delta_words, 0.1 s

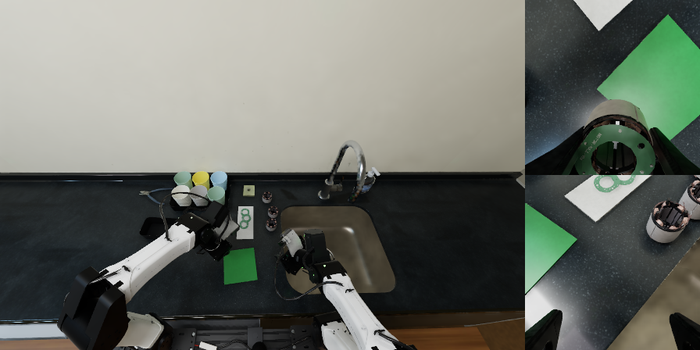R 97 762 295, -50 71 49, 69 0 72, 74. L -129 744 298, 18 97 15, 73 -3 -69, 46. Camera 849, 2 75 66, 100 -2 0

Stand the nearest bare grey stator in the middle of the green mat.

R left 6 up 21 away 20 tipaway 3 L left 16 up 22 away 19 tipaway 4 cw 10 tipright 2 close 21
